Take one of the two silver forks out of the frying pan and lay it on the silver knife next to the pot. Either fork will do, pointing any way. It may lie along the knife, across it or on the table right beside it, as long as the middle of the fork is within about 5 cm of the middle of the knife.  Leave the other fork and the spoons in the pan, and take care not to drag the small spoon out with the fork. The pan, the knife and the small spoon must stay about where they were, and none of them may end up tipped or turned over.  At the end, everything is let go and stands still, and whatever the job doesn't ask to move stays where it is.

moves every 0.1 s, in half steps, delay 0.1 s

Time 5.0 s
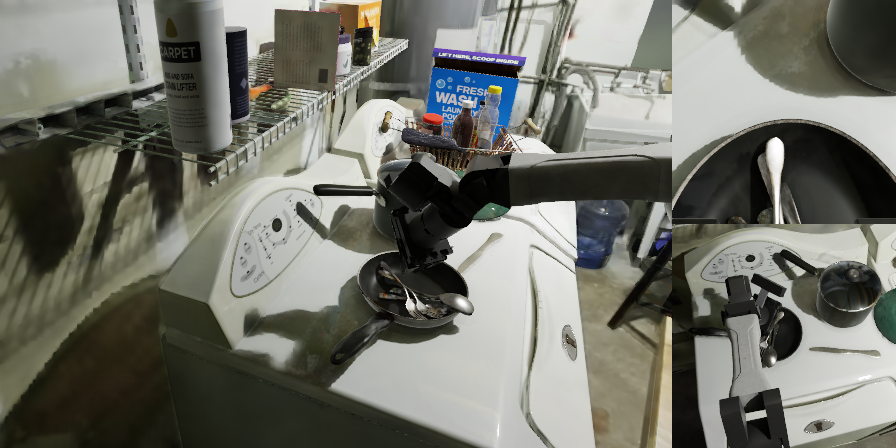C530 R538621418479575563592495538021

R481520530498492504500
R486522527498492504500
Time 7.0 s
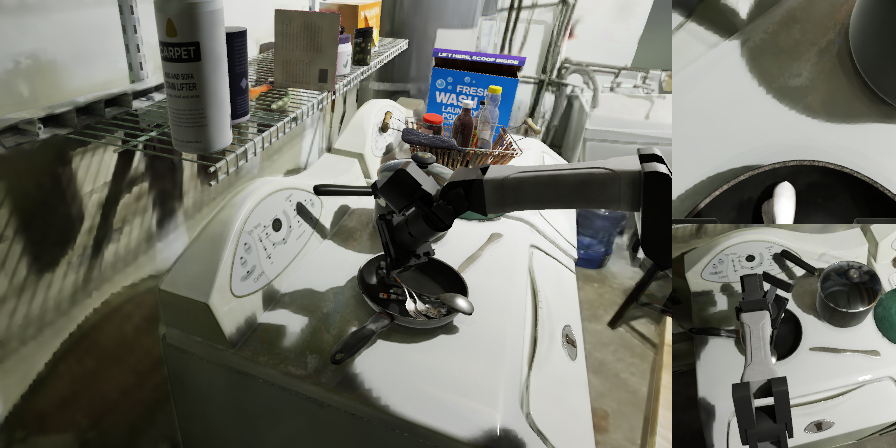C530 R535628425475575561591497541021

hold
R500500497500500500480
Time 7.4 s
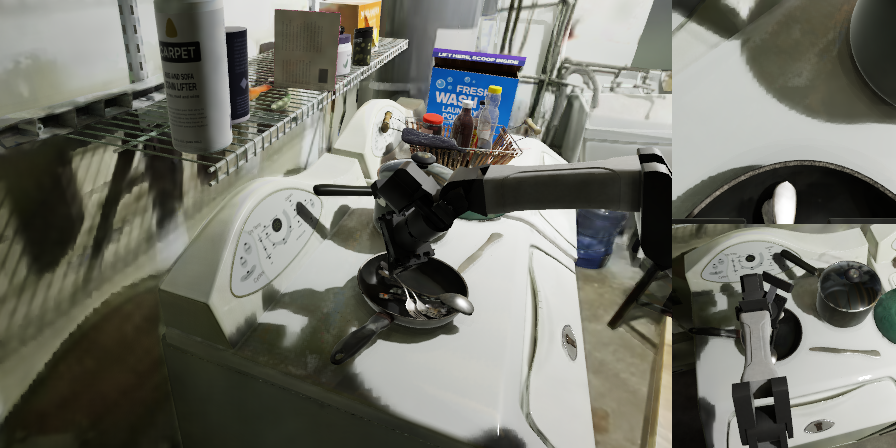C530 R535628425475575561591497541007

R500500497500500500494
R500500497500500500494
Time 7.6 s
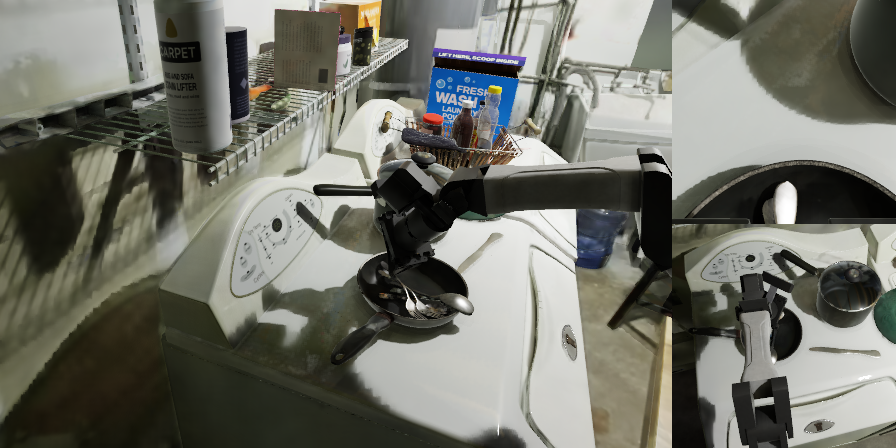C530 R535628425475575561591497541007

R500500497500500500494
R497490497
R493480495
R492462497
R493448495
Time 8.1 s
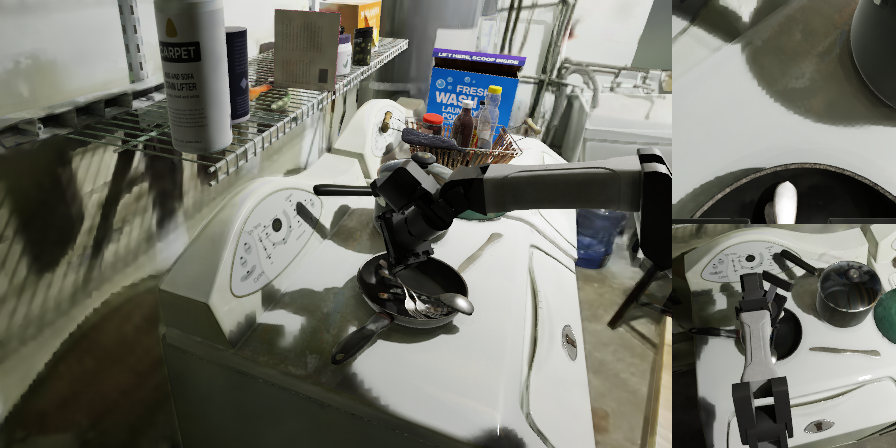C530 R533626426474574562591498541007

R502428490
R512418487496500493494
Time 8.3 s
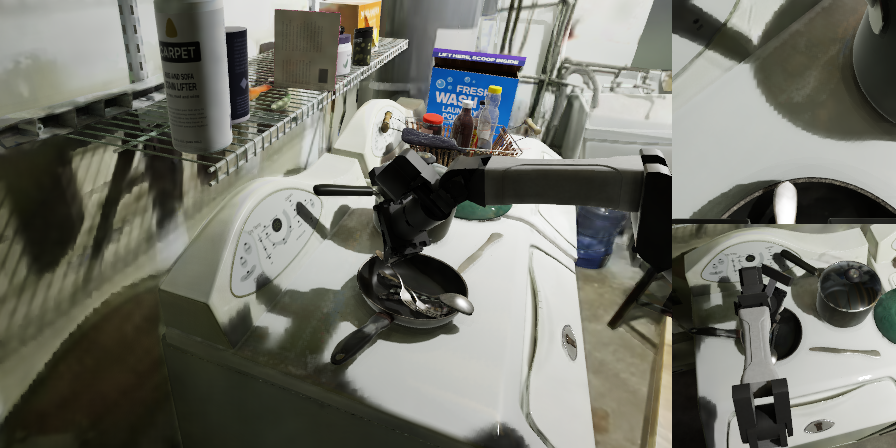C530 R531619427472573563591500541007

R520448483495500488494
R527484479494500487494
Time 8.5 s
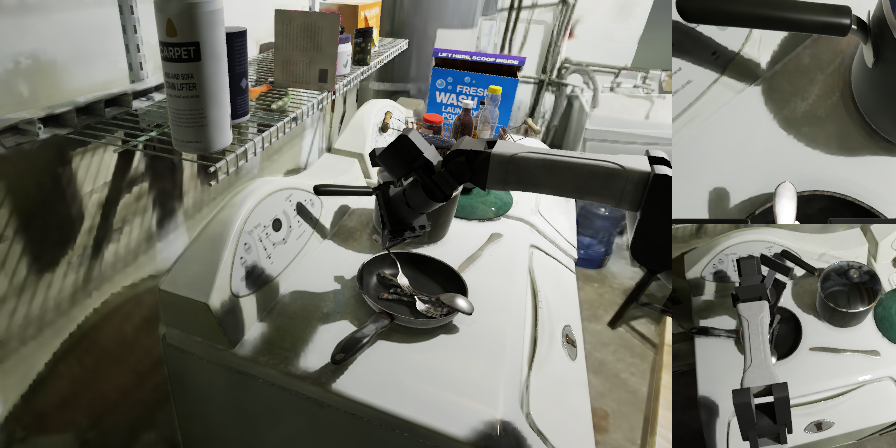C530 R529610428469571564591503541007

R533520477492500481494
R530530477492500481494
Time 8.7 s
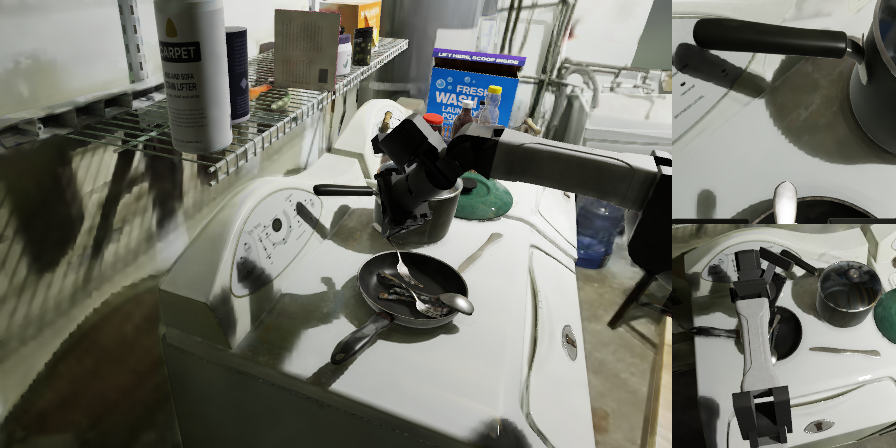C530 R530610428470571563591502541007

R526526481491500484494
R520522483494500487494
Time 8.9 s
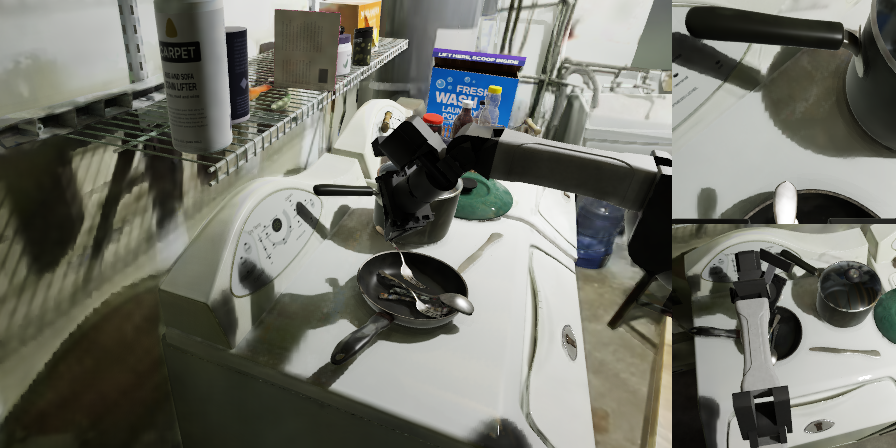C530 R531610427472573563591500541007

R515518484494500490494
R508508491498500494494
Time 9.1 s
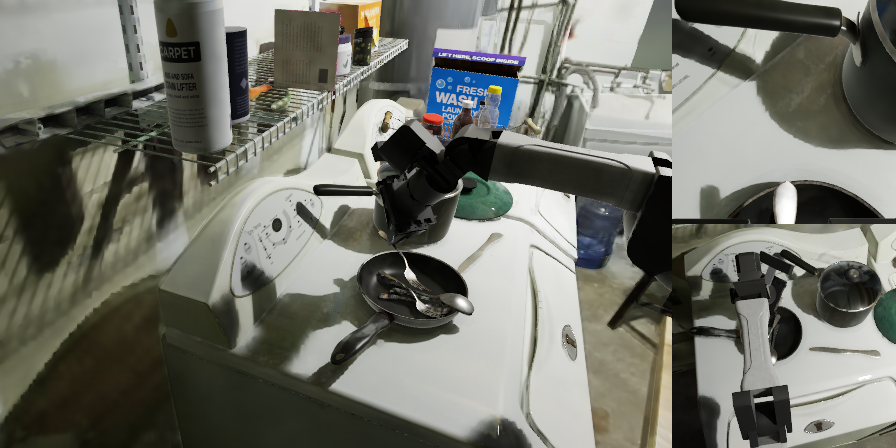C530 R533613426474575561591497541007

R503500495
hold
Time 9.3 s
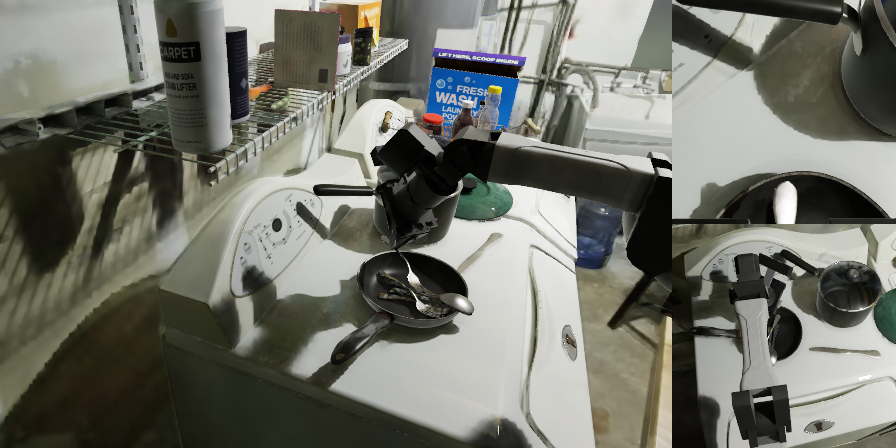C530 R533613425475576560591496542007

R498496504
R498496504
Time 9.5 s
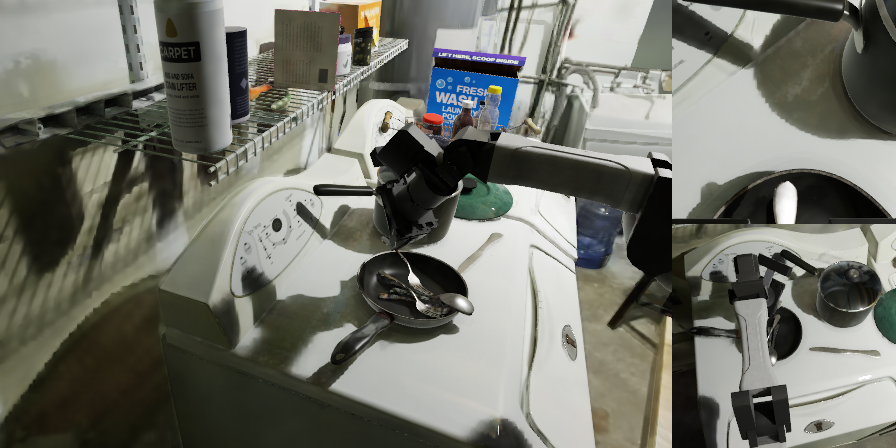C530 R533613425475575561591496542007

R498496504
R498496504
R498496504
R498496504
R498496504
R498496504
R498496504
R498496504
R498496504
R498496504
R498496504
R498496504
R500498503
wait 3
R526498512498502501494
R553498526498504501494
R565490526
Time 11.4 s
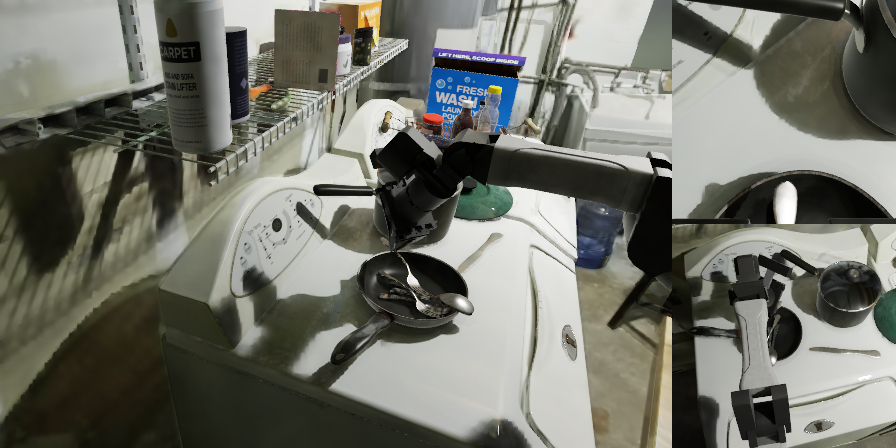C530 R536619424479578559591493541007

R570456543502506509494
R561426550506504519494
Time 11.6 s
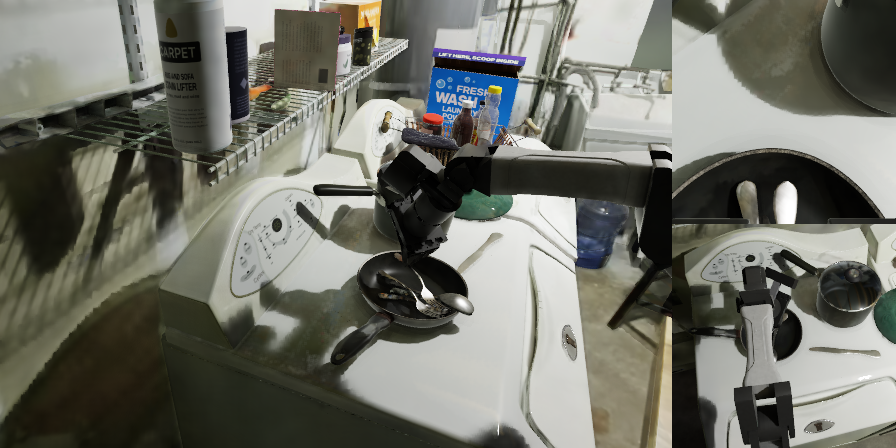C530 R544623427485580559592490538007

R563422546506502519494
R542432530505498515494
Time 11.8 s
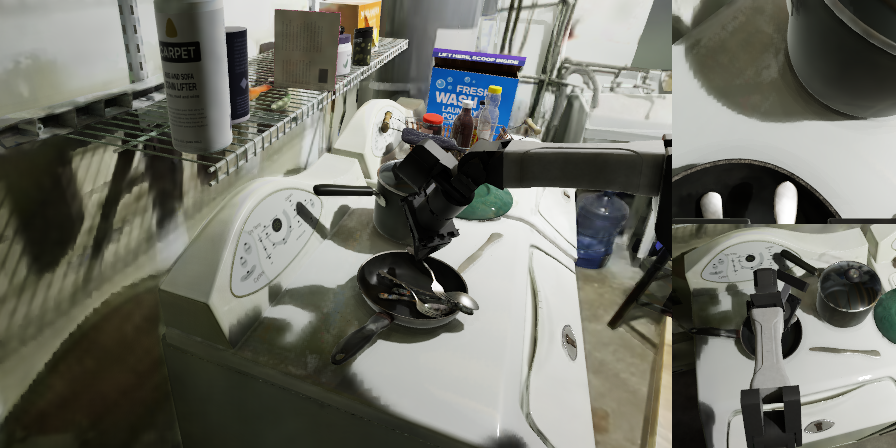C530 R550619431485578560594492534007

R543448526502496512494
R552462524499494508494
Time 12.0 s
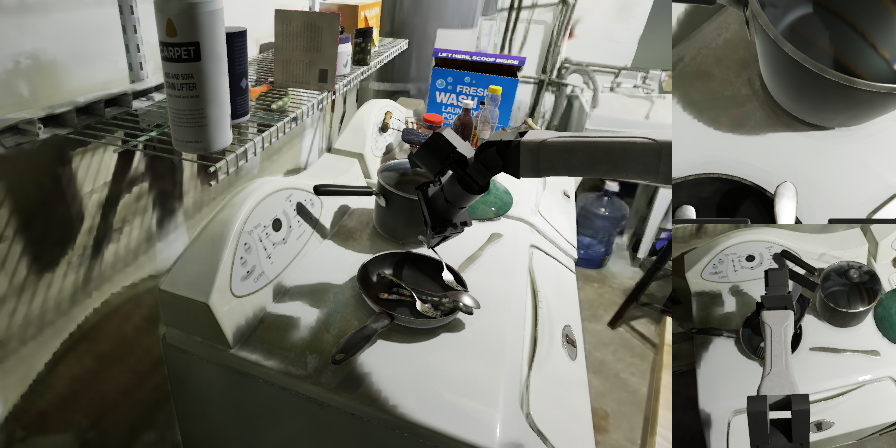C530 R553616435484577562595494531007

R573470524497496505494
R556462523498496507494
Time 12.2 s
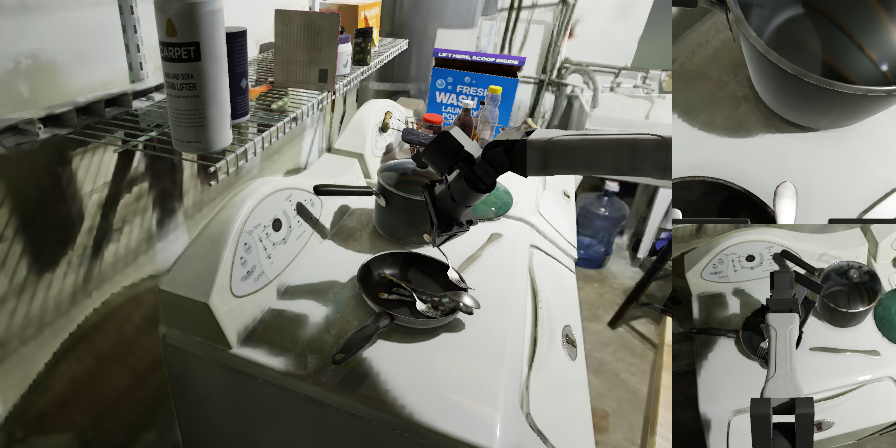C530 R559618436486579560595493531007

R553456528501496510494
R553454528501494510494
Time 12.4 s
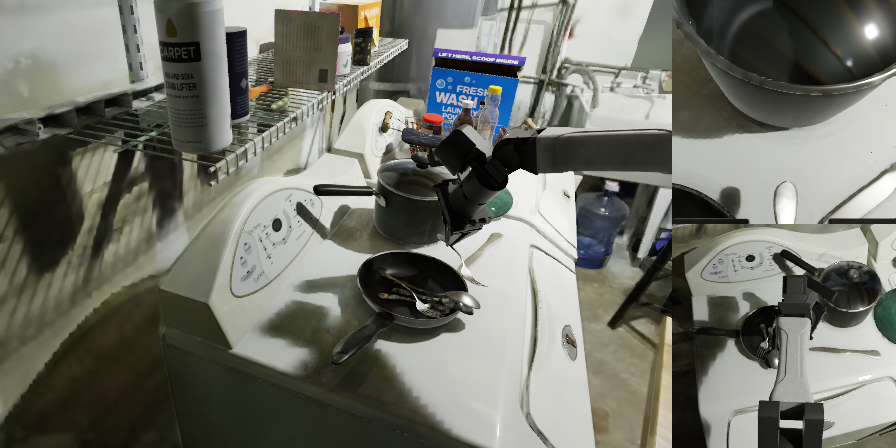C530 R564617439488579561596493528007

R566460528499496508494
R551462523499494508494
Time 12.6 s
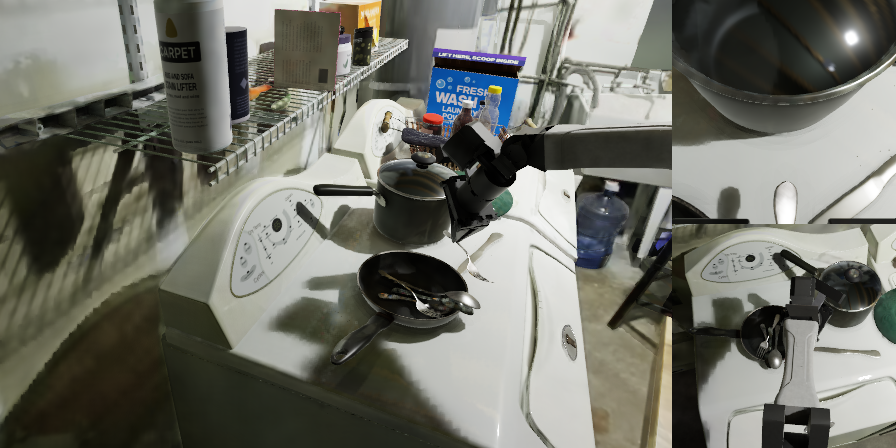C530 R569617441488579560596494527007

R550466531501496507494
R547470536501494507494
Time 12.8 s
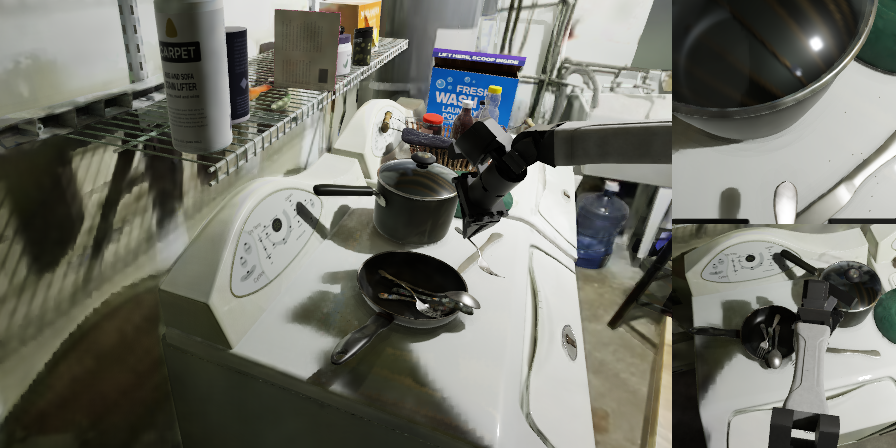C530 R574617445490579560597494524007

R556474544498496507494
R544474533500494506494
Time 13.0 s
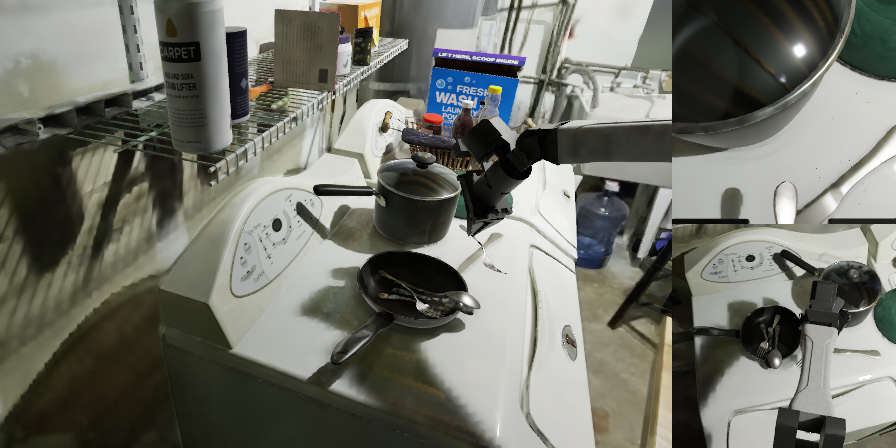C530 R578617448490580559597495524007

R534486540500494506494
R519498547500494506494
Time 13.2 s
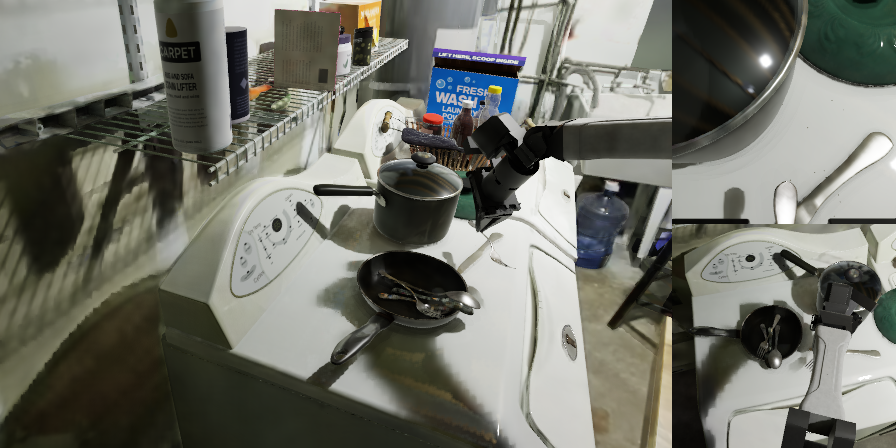C530 R583617453492580560598494520007

R513510555498494504494
R508530553498494504494
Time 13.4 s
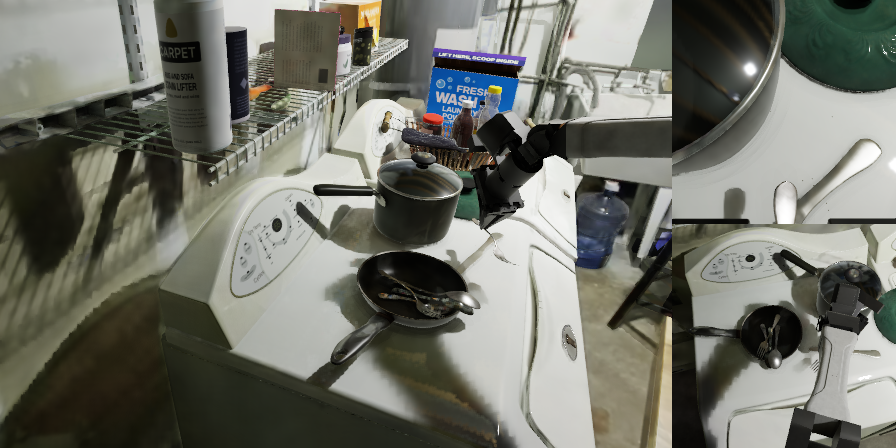C530 R584617456491580560598495520007

R509544542497494503494
R507546523497492503494
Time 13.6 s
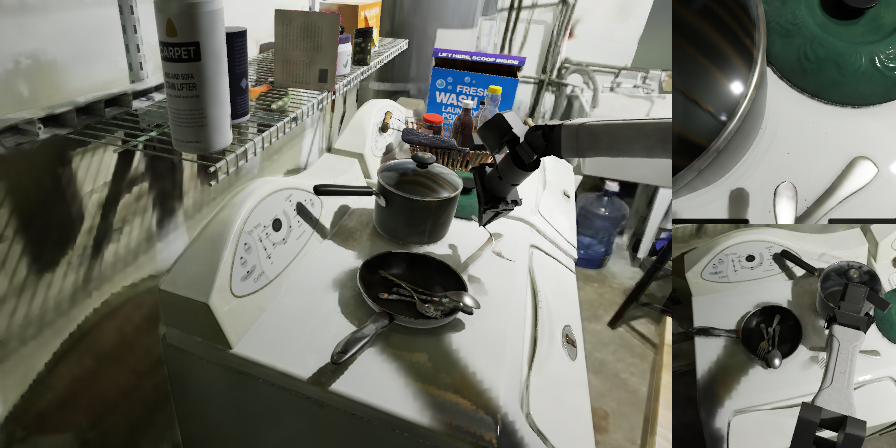C530 R586620460493580560598495518007

R498534513497490503494
R497532505497488503494
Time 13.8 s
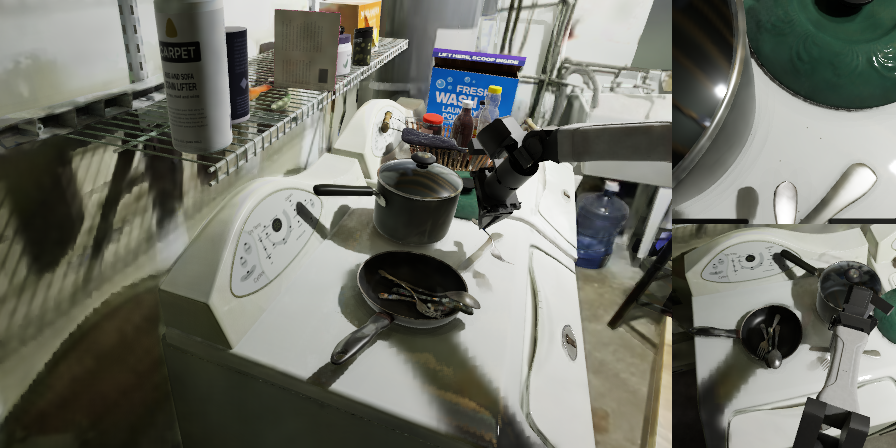C530 R586622462492579561598496518007

R500536503496490501494
R506542500494490500494
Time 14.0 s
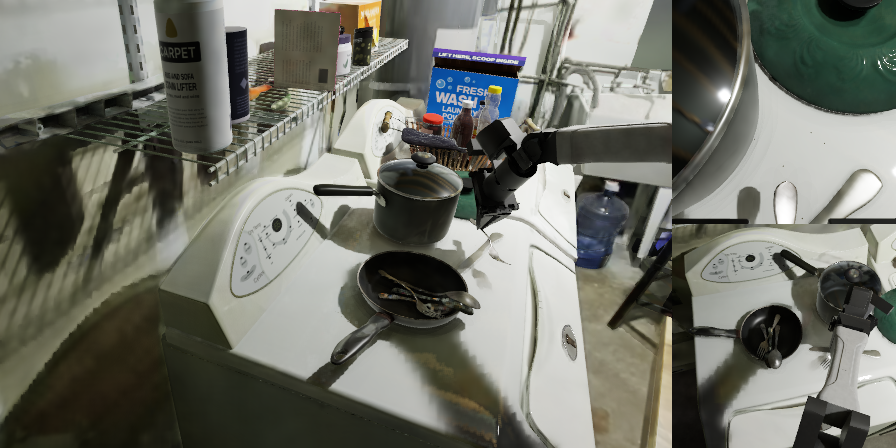C530 R585623463491578561598496519007

R507544499494492500494
R506536498493492501494
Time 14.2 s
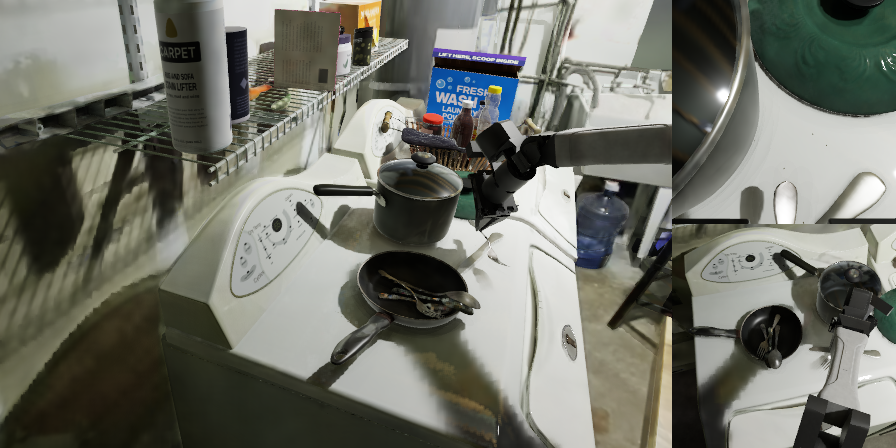C530 R586625463491578561598496519007

R506534498493492501494
R504532499494492500494
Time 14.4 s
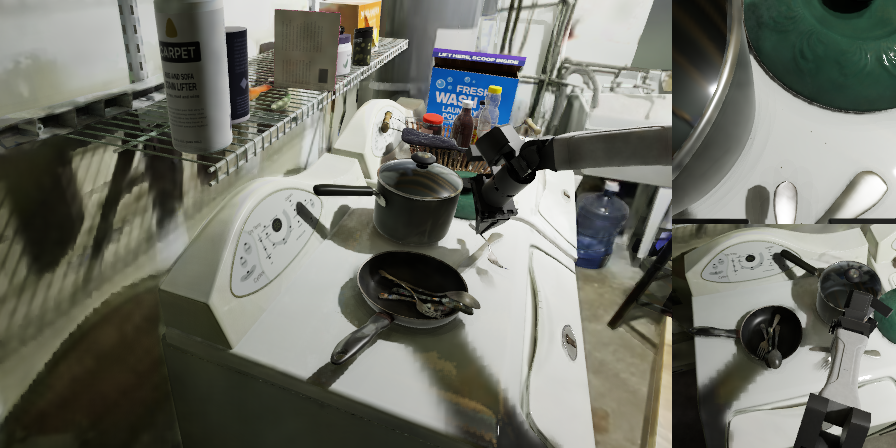C530 R586626463491579561598497519007

R506534498494492500494
R506536495494490500494
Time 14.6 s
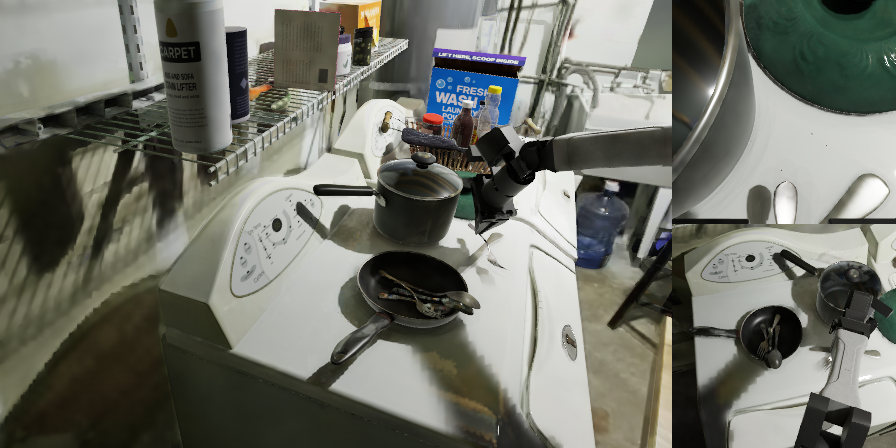C530 R586627464491578561598497519007

R508532494493492498494
R508526494493492498494
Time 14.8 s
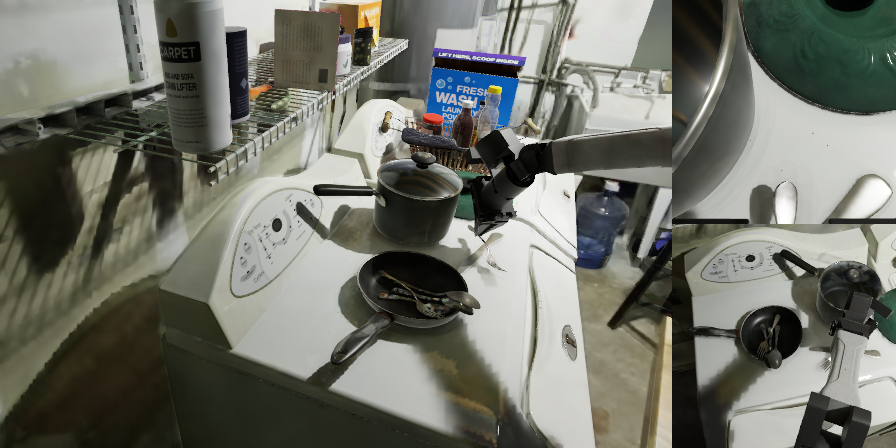C530 R586628464491579561598497519007

R505520496494492500494
R503518495494492500494
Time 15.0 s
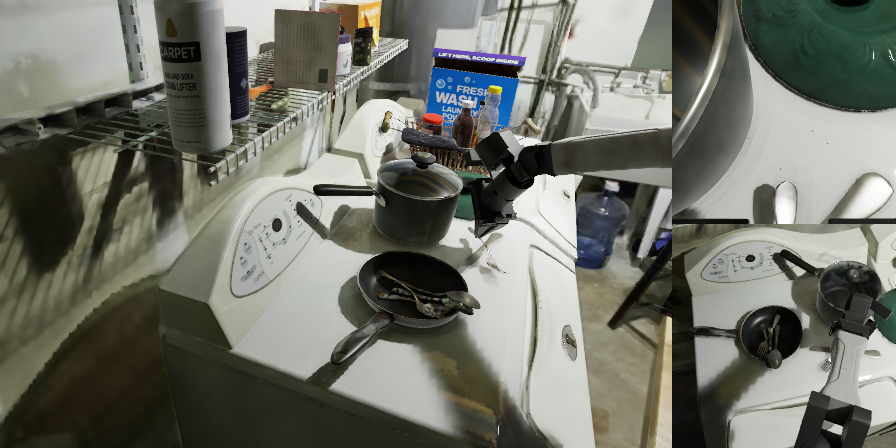C530 R586628464491579561598497519007

R505518496494492500494
R505518493494492500494
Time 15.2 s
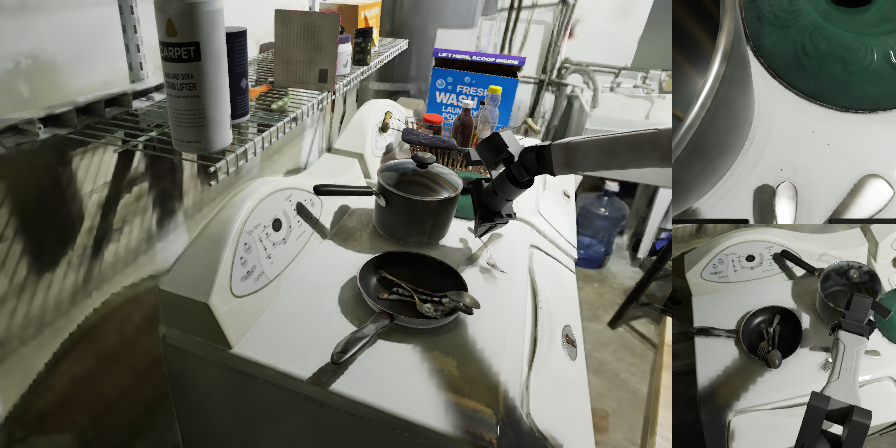C530 R586629464490579561598497521007

R505516493494494500494
R500510494
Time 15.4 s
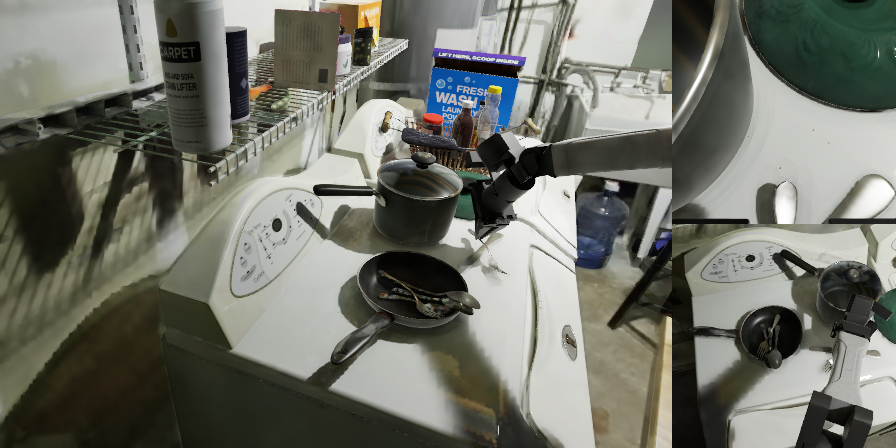C530 R587630463489580559597497522007

hold
hold
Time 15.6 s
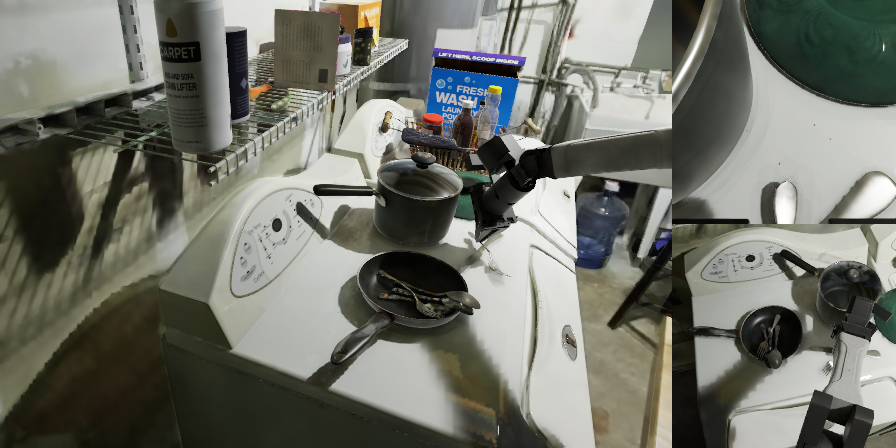C530 R587631463488580558597497523007

R500496500
R500496500
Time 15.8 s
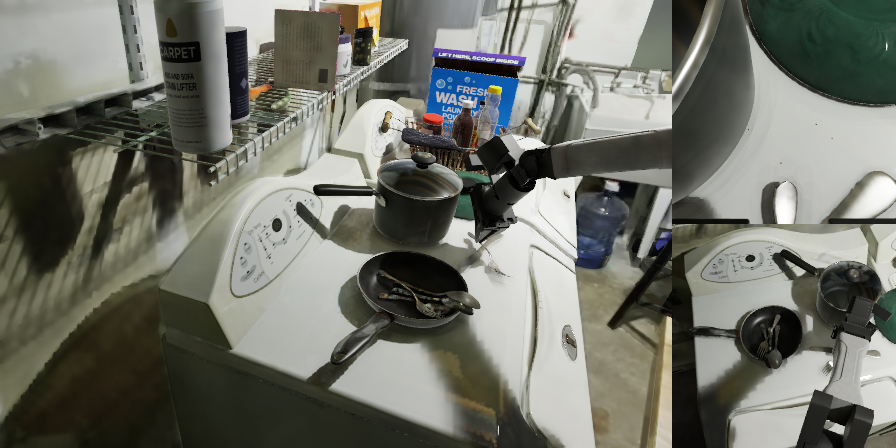C530 R587631463488580558597497524007

R500496500
hold
R500496500
R500496500
R500496500
R500496500
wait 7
R500496500500500500514
R499496498500500500514
R500496500500500500513
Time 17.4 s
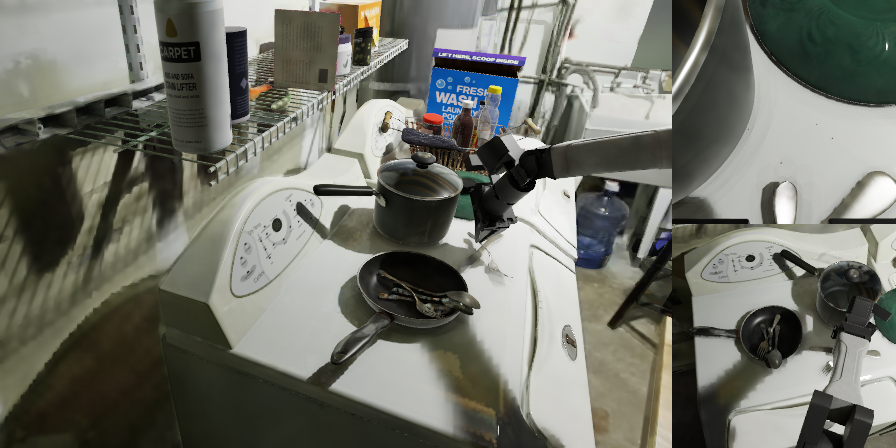C530 R587631463488580558597497524024

hold
hold
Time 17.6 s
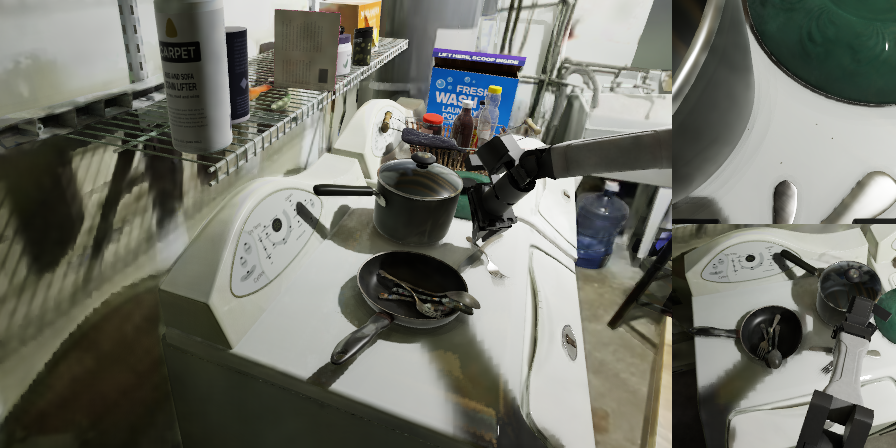C530 R587631463488580558597497524018

hold
hold
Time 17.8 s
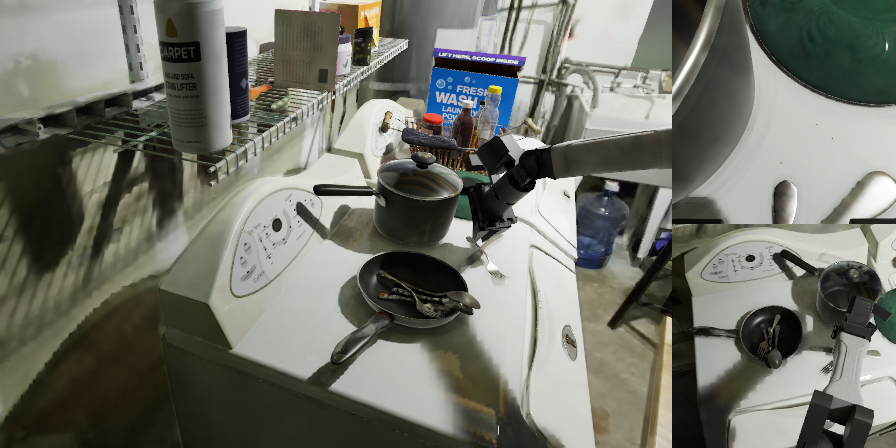C530 R587631463488581558597497524019

hold
R500478494
R502458487
R507432468
R508404451
